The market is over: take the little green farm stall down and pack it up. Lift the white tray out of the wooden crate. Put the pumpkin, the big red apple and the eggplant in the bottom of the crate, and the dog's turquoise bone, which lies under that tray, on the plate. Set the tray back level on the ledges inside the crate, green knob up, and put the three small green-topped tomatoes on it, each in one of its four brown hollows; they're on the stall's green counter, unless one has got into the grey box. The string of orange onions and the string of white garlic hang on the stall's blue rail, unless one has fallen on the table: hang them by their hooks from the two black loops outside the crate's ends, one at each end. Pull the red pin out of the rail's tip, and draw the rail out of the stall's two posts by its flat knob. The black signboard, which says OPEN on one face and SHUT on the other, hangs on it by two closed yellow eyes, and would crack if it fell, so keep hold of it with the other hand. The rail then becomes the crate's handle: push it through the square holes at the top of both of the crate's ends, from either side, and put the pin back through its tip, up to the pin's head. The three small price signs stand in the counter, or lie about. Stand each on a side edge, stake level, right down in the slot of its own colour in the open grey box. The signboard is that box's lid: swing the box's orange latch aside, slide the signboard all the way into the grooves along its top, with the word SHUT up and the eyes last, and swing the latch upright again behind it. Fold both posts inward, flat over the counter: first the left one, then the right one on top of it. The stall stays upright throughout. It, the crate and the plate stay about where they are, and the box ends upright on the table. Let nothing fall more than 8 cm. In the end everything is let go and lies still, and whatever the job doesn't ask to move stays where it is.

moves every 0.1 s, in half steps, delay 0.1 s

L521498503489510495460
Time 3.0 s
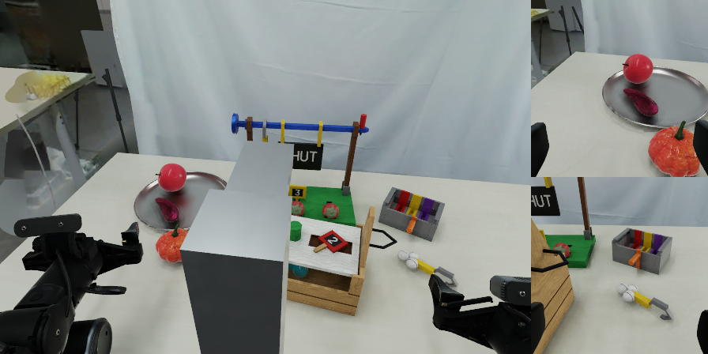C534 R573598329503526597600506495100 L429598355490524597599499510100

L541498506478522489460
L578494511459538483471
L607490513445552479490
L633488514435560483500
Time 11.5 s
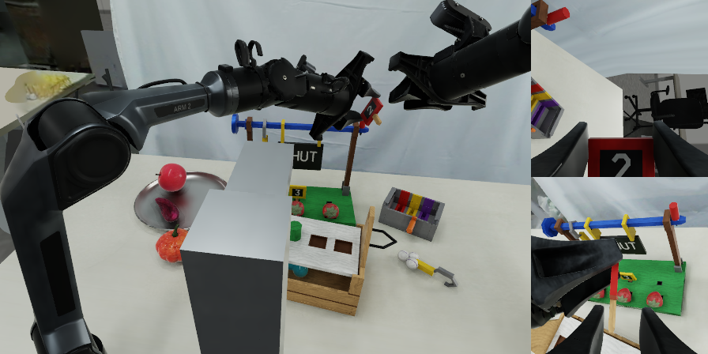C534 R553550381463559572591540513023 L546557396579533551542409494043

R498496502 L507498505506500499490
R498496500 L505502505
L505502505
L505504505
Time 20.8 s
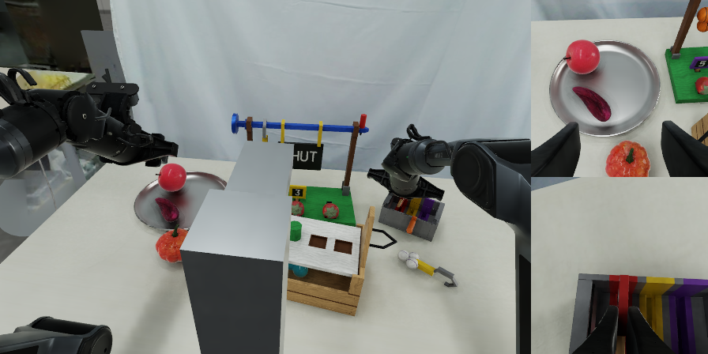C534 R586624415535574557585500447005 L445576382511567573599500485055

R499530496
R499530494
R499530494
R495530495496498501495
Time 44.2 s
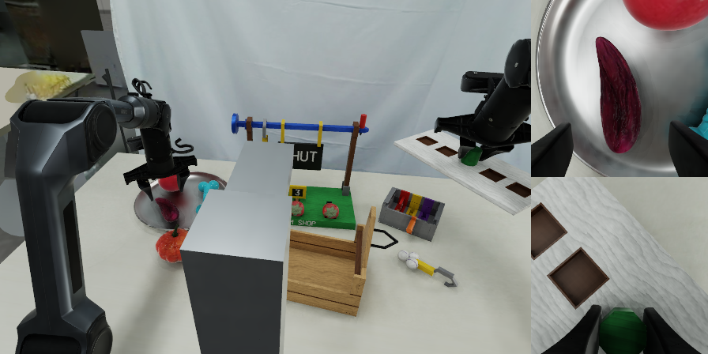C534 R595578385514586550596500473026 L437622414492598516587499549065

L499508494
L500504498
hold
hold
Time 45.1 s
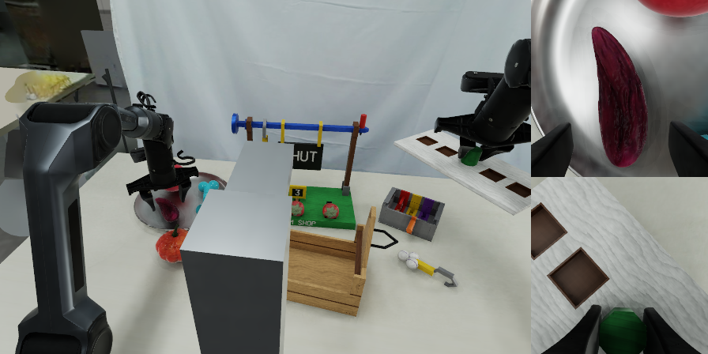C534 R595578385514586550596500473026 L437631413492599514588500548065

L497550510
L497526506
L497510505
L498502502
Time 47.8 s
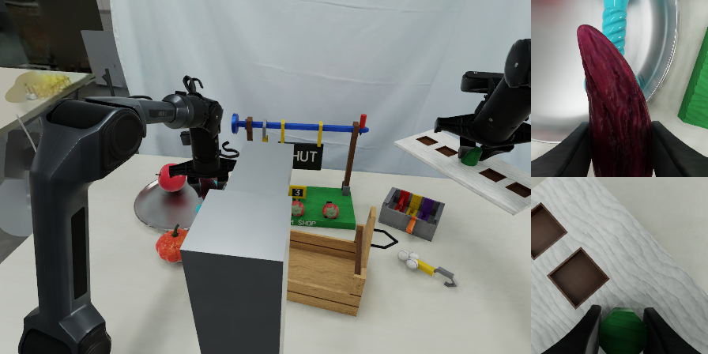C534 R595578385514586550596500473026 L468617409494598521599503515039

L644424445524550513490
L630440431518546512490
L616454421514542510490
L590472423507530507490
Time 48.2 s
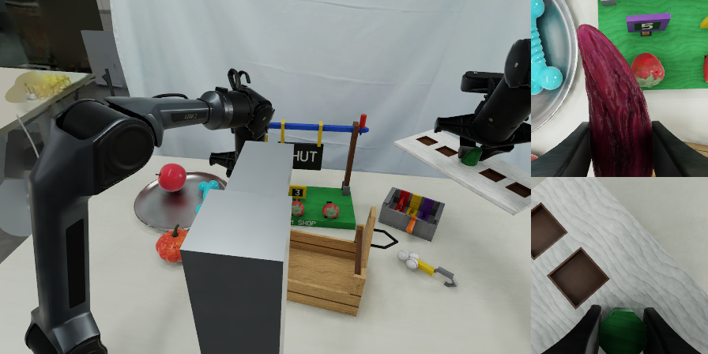C534 R595578385514586550596500473026 L492607400495594534598510485039

L568482426505522505490
L548494437500510502490
L534502441496502501490
L526512442492494497490
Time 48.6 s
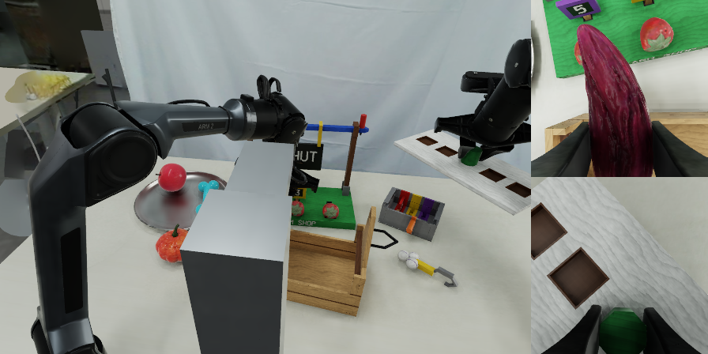C534 R595578385514586550596500473026 L504606389498593536595513473039

L526520440489490495490
L526534428485482492490
L529544417478476489490
L528556411474470487490
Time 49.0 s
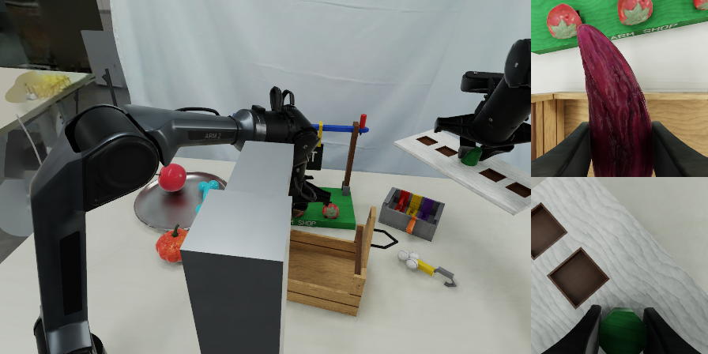C534 R595578385514586550596500473026 L508610380498595531597510477039

L530562413472468486490
L527562434478474489490
L522560453484482490490
L514558474491490493490
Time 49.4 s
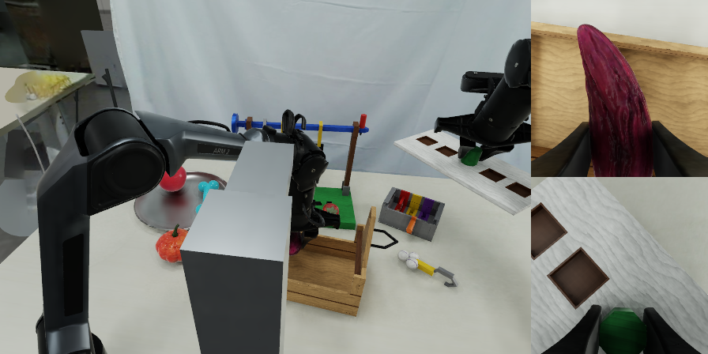C534 R595578385514586550596500473026 L512620369499598519600502491039

L510558486495496497490
L507552491
L507544491
L505538493
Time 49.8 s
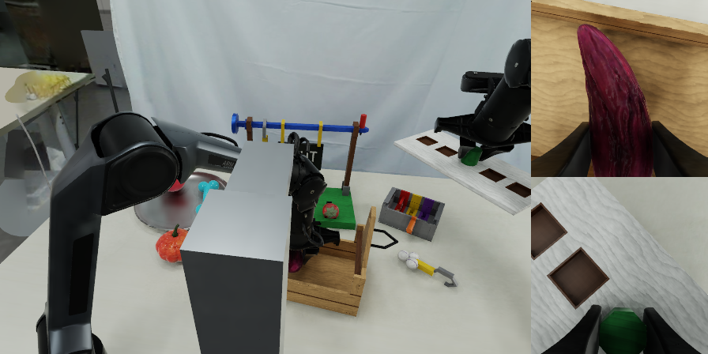C534 R595578385514586550596500473026 L512629367500599517600501494039

L505536495
L505534495
L503532495
L503520495
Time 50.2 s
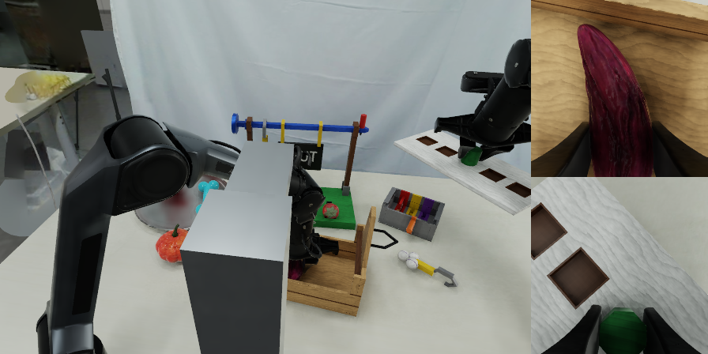C534 R595578385514586550596500473026 L513636366501599516600500494039

L503510495
L503502495500498500516
L503500495500500500516
L503500495500500500511
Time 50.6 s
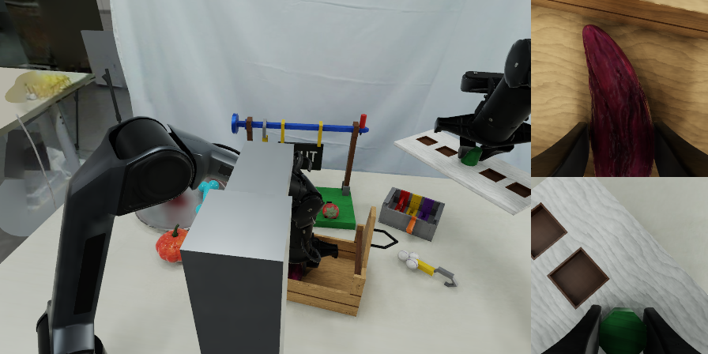C534 R595578385514586550596500473026 L513637366501599516600500494048

L501500496
hold
hold
hold
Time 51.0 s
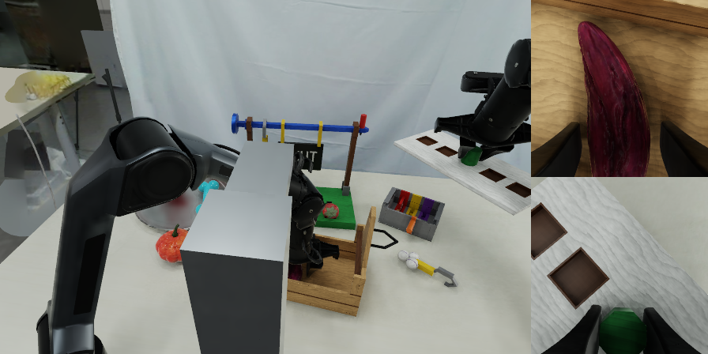C534 R595578385514586550596500473026 L513637366501599517600500494054

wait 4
L499478496
L499458492
L498430488
L500408486
L501416492502504498500
L499432496502506500500
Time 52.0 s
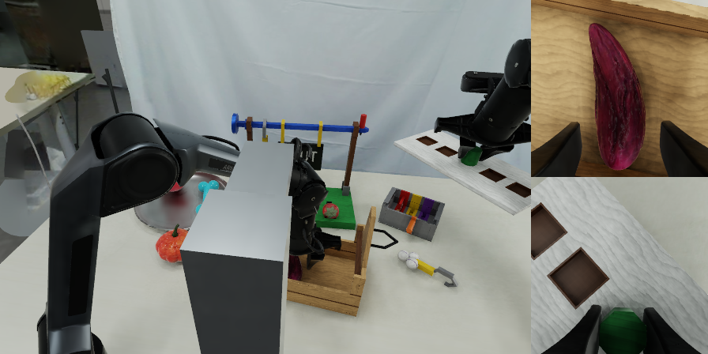C534 R595578385514586550596500473026 L513626365501598518600500494054

L497450521506524503500
L494460543509538507500
L490460574514562510500
L484456599516578512500
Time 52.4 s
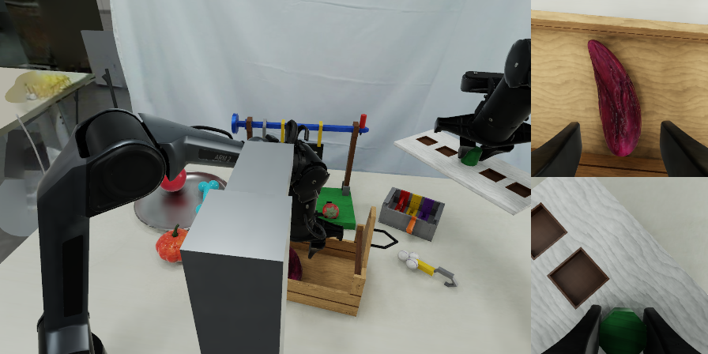C534 R595578385514586550596500473026 L513621368502598520598502480054

L473460607516580512540
L466466606512576510540
L449476598507552507531
L443480595502534500512
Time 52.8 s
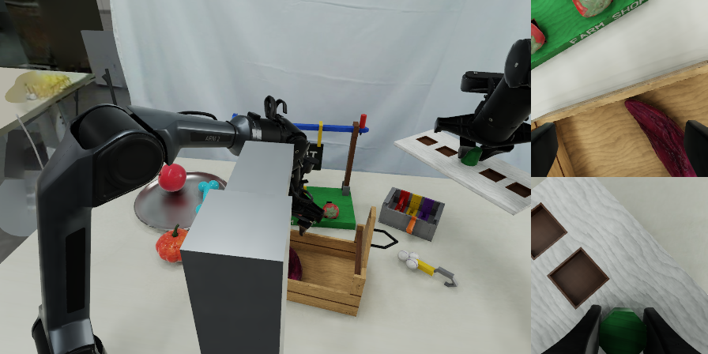C534 R595578385514586550596500473026 L507616384504597525581512442091

L417482597499510490500
L395484604496494484500
L378484606497484480500
L369484605499478478500
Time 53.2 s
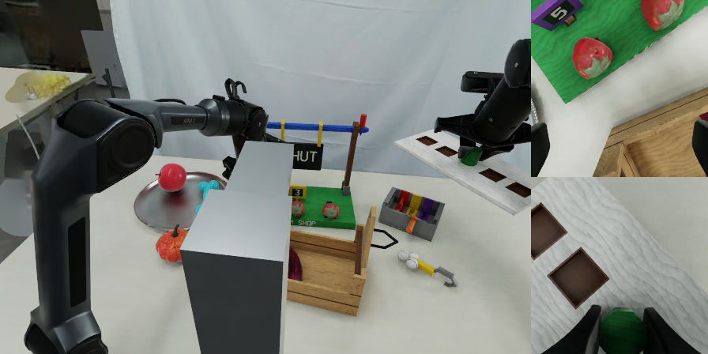C534 R595578385514586550596500473026 L489614402509597522579506439099

L366486598503480477500
L363490592505484479500
L359492588511486478500
L357492589517488479500
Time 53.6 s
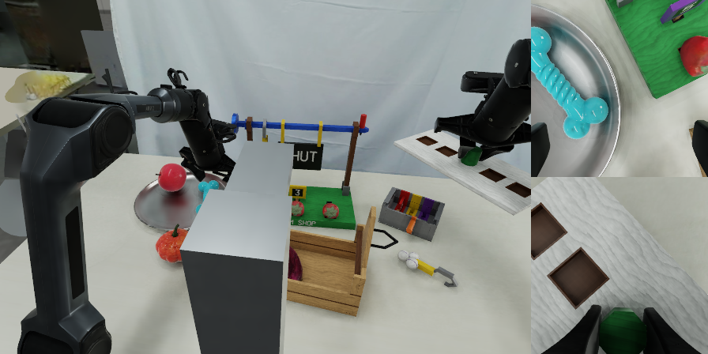C534 R595578385514586550596500473026 L465615416517596523586497449099

L359490586524486483500
L358490585526486484500
L376490578527486490500
L391490570527488494500
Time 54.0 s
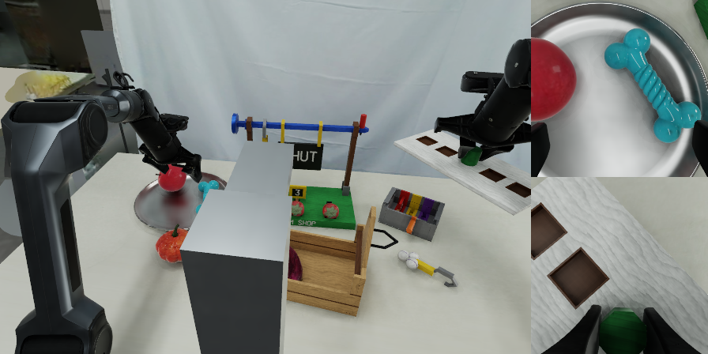C534 R595578385514586550596500473026 L440616428522591534590494457099

L421492558524492501500
L440494549519494503500
L471502540514496502500
L495510535510498499500
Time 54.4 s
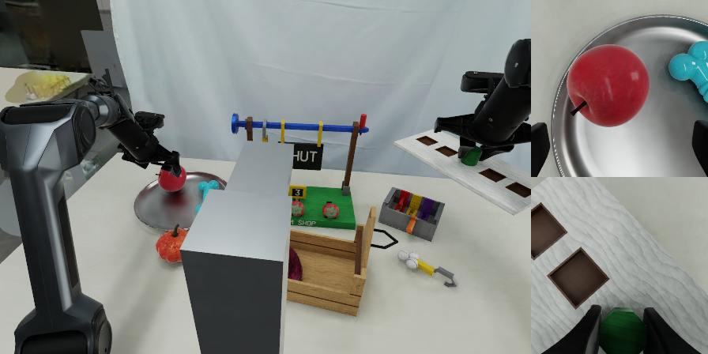C534 R595578385514586550596500473026 L430617435519588543592499461099

L502504526508500499500
L503496518506500497500
L502486516506500499500
L502484514506500499500
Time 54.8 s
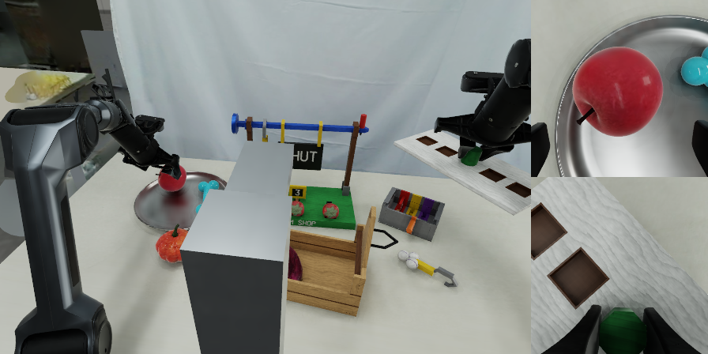C534 R595578385514586550596500473026 L430620436519588543592499461099

L504486514506500497500
L502488512
L501490510
L501492506
